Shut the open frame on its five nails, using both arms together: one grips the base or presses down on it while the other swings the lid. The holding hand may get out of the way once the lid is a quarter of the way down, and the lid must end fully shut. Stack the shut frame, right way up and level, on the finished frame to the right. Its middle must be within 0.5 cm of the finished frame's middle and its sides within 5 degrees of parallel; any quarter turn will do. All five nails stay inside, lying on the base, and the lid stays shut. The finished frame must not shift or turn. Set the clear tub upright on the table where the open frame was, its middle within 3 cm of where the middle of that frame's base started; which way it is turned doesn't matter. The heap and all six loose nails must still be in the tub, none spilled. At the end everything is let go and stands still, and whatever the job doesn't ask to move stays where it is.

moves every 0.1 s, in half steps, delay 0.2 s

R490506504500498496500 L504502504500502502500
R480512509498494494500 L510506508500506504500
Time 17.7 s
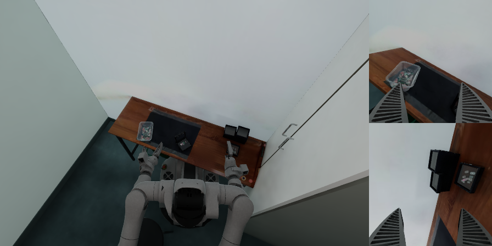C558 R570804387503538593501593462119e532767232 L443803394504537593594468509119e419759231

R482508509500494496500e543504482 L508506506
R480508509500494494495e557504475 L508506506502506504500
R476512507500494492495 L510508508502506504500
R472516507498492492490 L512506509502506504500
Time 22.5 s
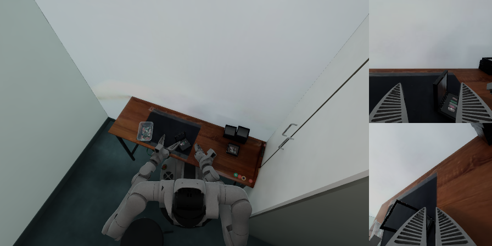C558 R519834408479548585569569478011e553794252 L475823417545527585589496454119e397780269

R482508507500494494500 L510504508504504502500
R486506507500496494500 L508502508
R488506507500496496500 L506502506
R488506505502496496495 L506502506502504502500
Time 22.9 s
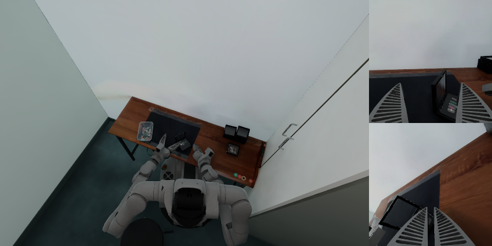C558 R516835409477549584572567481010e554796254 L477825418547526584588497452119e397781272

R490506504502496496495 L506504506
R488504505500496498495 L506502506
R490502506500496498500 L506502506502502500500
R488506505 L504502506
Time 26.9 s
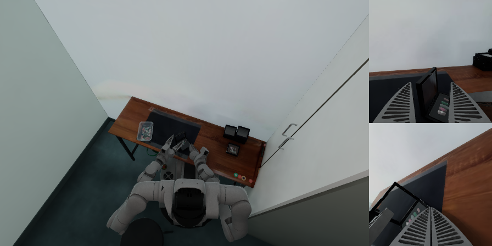C558 R509843413474548584577562488000e555799260 L486829419549524583586500449077e400785276

R502510494 L511500479500500498490
R502510494 L511502479500500498490
R502512494 L513504477500500500490
R502512494 L509504484498498500490
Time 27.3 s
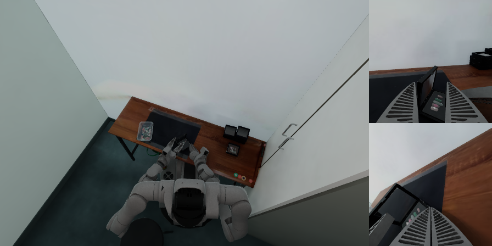C558 R509843413474548584577562488000e555799260 L489830414550524583586500449058e401785273

R502500494 L506502490498498500492
R502490494 L505508488
R512490491496502500500 L505512488
R524496489 L504508490
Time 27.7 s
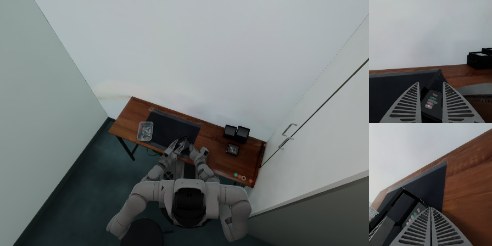C558 R509842413475548584578562488000e555798259 L491830411549524583586500449046e401784272

R530502489498504500500 L504506492
R527504487 L504508492
R520504491 L507510488500498498514
R508506494 L513514483500498498514
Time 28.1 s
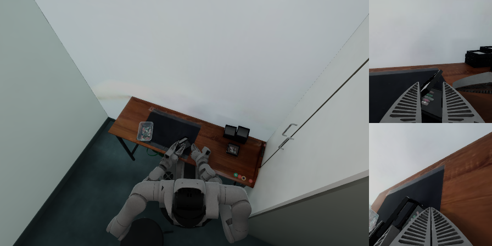C558 R514840412476549584577562486000e556798258 L493832409550525583586500449046e402785271

R500508494 L513514483500498500509
R500508494 L500512494502500502520
R500508494 L490512504504500504519
R500508496 L486514511506500504538
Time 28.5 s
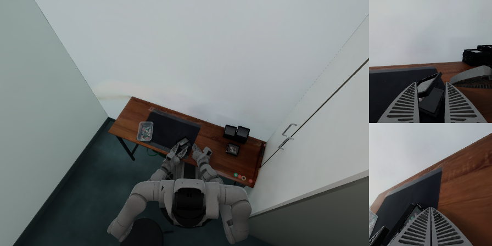C558 R515840412476549584577562486000e556798258 L495834406549524584586500449066e403785270

R502504498 L487512513506502504529
L488512511506502504516
L490506508
L496508506502500502518
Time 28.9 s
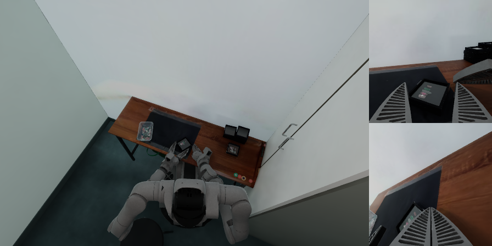C558 R515841411476549584577562486000e556798257 L493837408550522584585505448102e403786271

L498510504502500502518
L498512506502500502511
L498510506
L498508506
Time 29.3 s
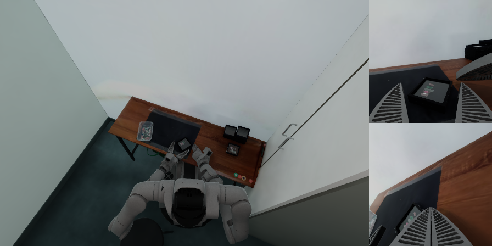C558 R515841411476549584577562486000e556798257 L492839409550522584585507448118e403787273

L500508504
L500508504
L498508506
L498508506502500502500
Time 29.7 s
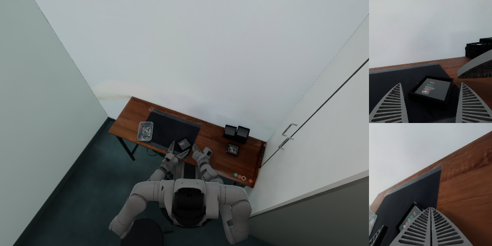C558 R515841411476549584577562486000e556798257 L492840410550521584585507448119e403787274

L500506504
L500506504
L500506504
L500508504
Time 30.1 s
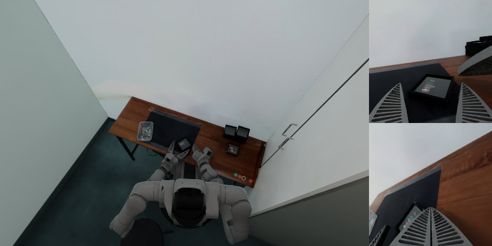C558 R515841411476549584577562486000e556798257 L492842410550521584585509448119e404788275

L500508504
L500508506
L500504504
hold
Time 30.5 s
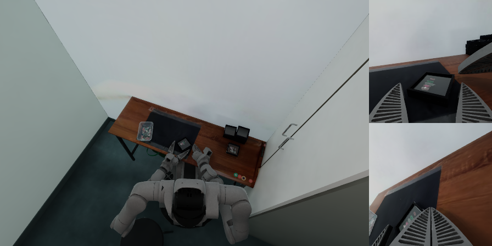C558 R515841411476549584577562486000e556798257 L492844411550521584585509448119e405789275

hold
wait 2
R514490497500508504500
R530480495502514508500
R558462495505522516500
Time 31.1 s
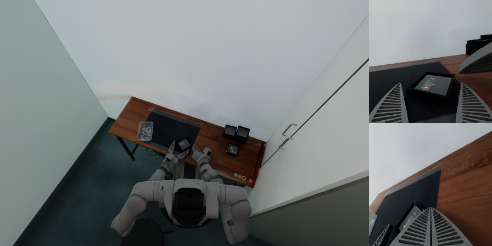C558 R515841411476549584577562485000e556797257 L492844411549521584585509448119e405789276

R576450495507526522500
R582444492509528524500
R582444488509530524500
R584444488511530524500
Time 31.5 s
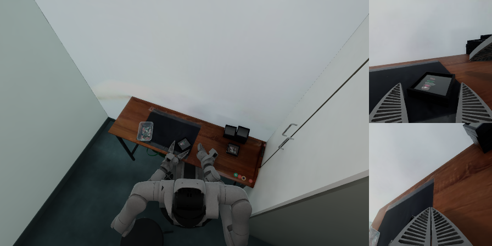C558 R529831410485543589565572476000e553792249 L492844411549521584585509448119e405789276

R586444490511528524500
R590444490511528524500
R590442490513528523500
R590442490515528523500
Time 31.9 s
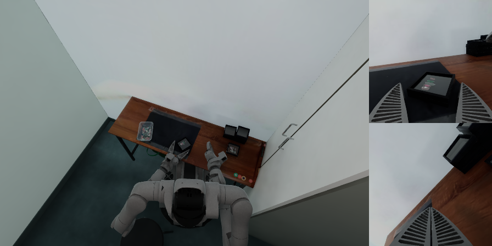C558 R546820408496535594547583471000e549786242 L492844411549521584585509448119e405789276

R592442490515528523500
R594442488515528523500
R594440488515528523500
R596440490517528523500
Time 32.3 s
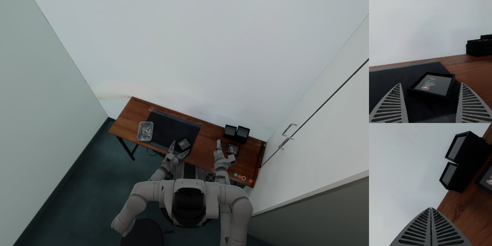C558 R563808406509525596527593473000e544782239 L492844411549521584585509448119e405789276

R596438490519526521500
R584448490517522517500
R570456491515518515500e506502500
R540476494508512508500e512504497
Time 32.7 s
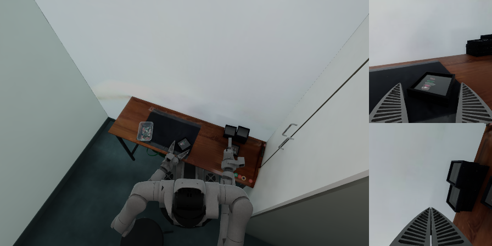C558 R580797404521516596509598482000e540780238 L492844411549521584585509448119e405789276

R516490497
R502496500
R502496500
hold
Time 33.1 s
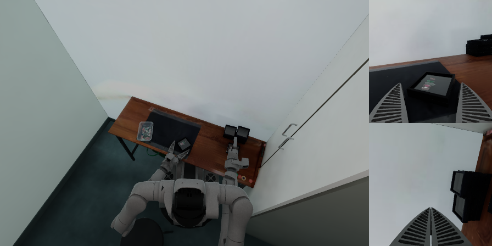C558 R585795403525514596505599484000e540780238 L492844411549521584585509448119e405789276

hold
hold
hold
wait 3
L500502508
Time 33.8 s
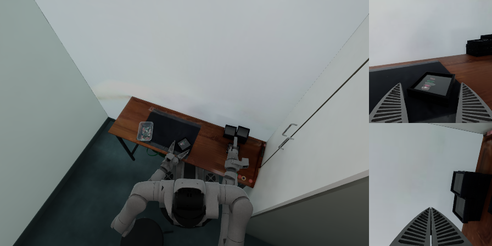C558 R585794403526514596505599485000e540780238 L492844411549521584585509448119e405789276

L503502514
L505502516
L505504512
L502506504498502500495
L502506500498502498495
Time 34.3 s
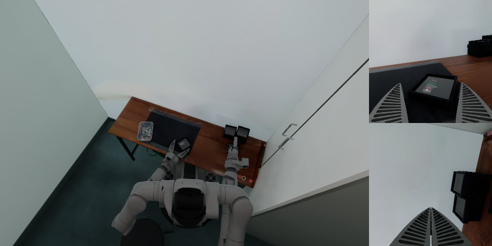C558 R585794403526514596505599485000e540780238 L493844414549520585585509448119e406790277

L500506500498500498490
L498500502500500500490
L500498502500500500490
L500498500500500500490
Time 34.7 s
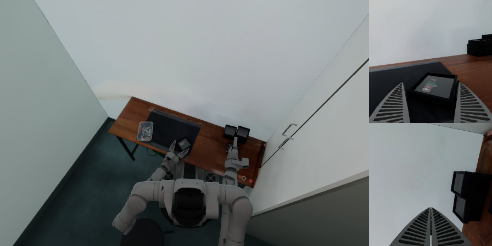C558 R585794403526514596505599485000e540780238 L493845414550521584585508448105e406791278

L500498500500500500490
L500500500500500500490
L500500500500500500495
L500500500500500500495
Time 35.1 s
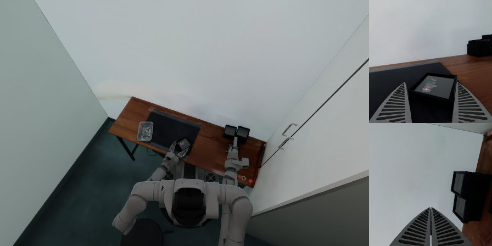C558 R585794403526514596505599485000e540780238 L493845414550521584585508448101e406791278

L500498500500500500495
L500494500500500500505
L500488500
L498486500
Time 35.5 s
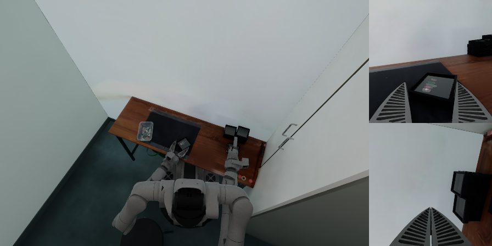C558 R585794403526514596505599485000e540780238 L493844414550520584585508448101e406790278

L496494498
hold
L498504500
hold
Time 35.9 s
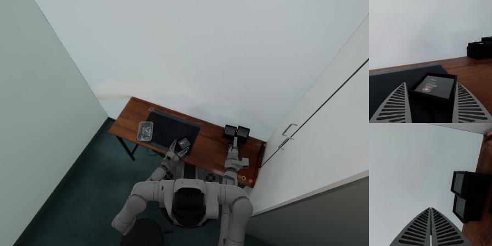C558 R585794403526514596505599485000e540780238 L493842414550520584585509448101e405790277

hold
hold
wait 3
L504496500500504500500
L512490499500510500500
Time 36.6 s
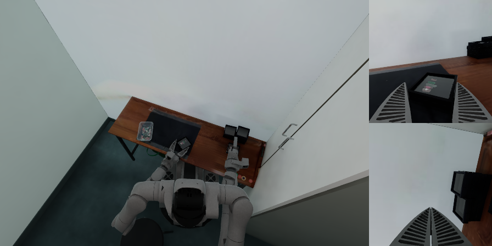C558 R585794403526514596505599485000e540780238 L493842414550521584585508448101e405790278

L530484497500518500500
L542478496500524500500
L558482495500530500500
L566486495500532500500
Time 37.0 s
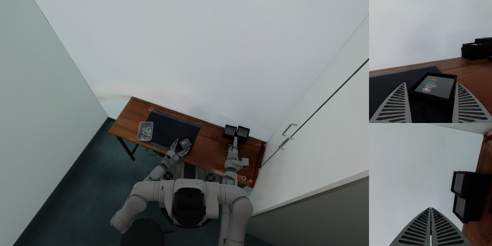C558 R585794403526514596505599485000e540780238 L498840413559521578579508439101e403789282

L572492495500530502500
L570494497502528502500
L570494499502528500500
L570494499500528500500
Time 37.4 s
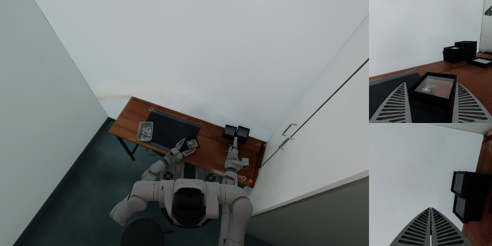C558 R585794403526514596505599485000e540780238 L513838411574521564564508423101e401790292

L570490501502528500500
L570492501502528500500
L572490501502526500500
L572488503502524500500
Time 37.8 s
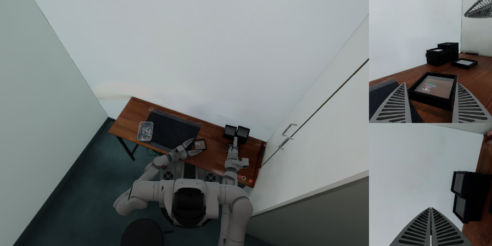C558 R585794403526514596505599485000e540780238 L527838409585521548547508412101e404793304

L572492501500522500500
L572494501502522500500
L572494501502520500500
L572492501502518500500
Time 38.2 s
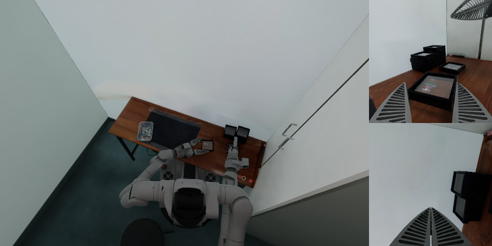C558 R585794403526514596505599485000e540780238 L542837408592521533532507406101e410795316

L574492499502518500500
L574496499502516500500
L574496499502514500500
L574494497502514500500
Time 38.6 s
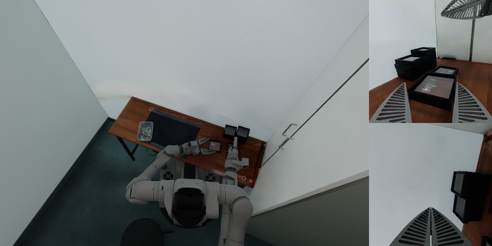C558 R585794403526514596505599485000e540780238 L556836407595521522521507402101e419796327

L574492497504514500500
L576492497504512500500
L574492495502512500500
L566494495502510500500
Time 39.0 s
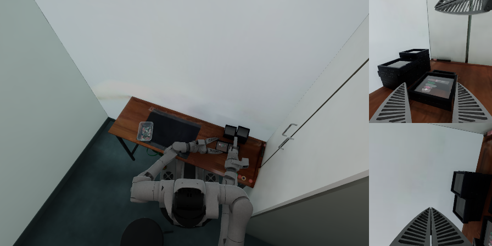C558 R585794403526514596505599485000e540780238 L570836407597521514513507401100e428796336

L548494498502508500500
L540498494502506498500
L536500494
L532502493
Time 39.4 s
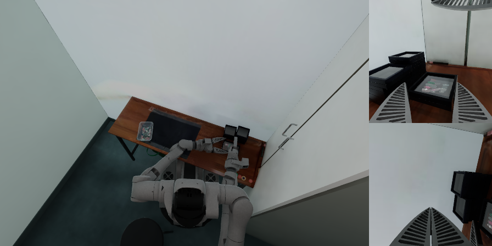C558 R585794403526514596505599485000e540780238 L580836406597521509508507401100e436794342

L526500497502504500500
L522502495
L518500495
L516502493
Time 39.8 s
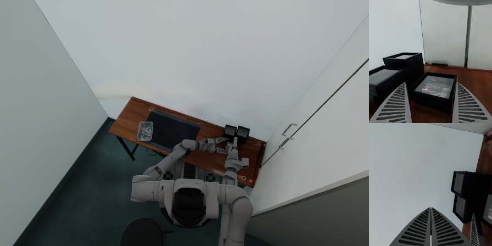C558 R585794403526514596505599485000e540780238 L585836406598520508506507400100e441794344

L514502495
L514502495
L514502497
L512500497
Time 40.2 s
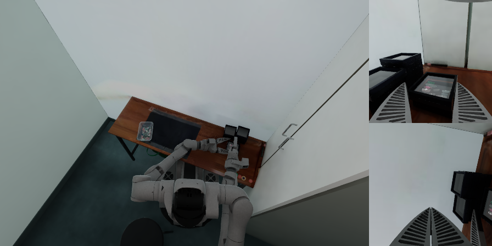C558 R585794403526514596505599485000e540780238 L587837405598520507506507400100e443793345

L508500496
L504500496
L504502496
L504502496
